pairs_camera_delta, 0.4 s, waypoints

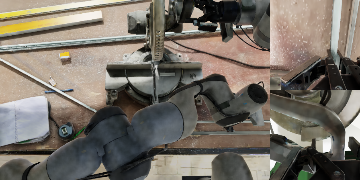R 176 -267 838, -100 1 1, 0 93 -38, 65. L 382 139 1077, 0 38 93, 1 93 -38, 12. Camera 1097, 0 -38 -93

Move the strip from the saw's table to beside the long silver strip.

R: grip=-1 | L: position x=+11 y=+12 z=+25 rotation rx=-0.3 ry=+0.7 rz=-0.6 grip=-12
